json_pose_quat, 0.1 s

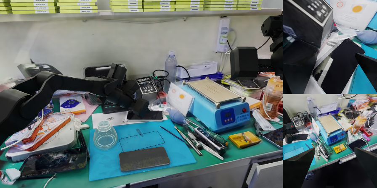R 351 -309 293, 76 0 -65, 1 -100 2, 86. L 589 0 36, 51 -58 -63, -66 -74 15, 85. Camera -71 -80 453, 88 10 -46, 12 -99 0
{"right": {"position": [0.351, -0.309, 0.293], "rotation": [0.005, 0.907, 0.008, 0.420], "gripper": 0.086}, "left": {"position": [0.589, 0.000, 0.036], "rotation": [0.214, 0.855, -0.293, 0.371], "gripper": 0.085}}

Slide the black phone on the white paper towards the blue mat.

{"right": {"position": [0.351, -0.309, 0.292], "rotation": [0.005, 0.907, 0.009, 0.420]}, "left": {"position": [0.585, -0.001, 0.027], "rotation": [0.215, 0.856, -0.292, 0.369]}}
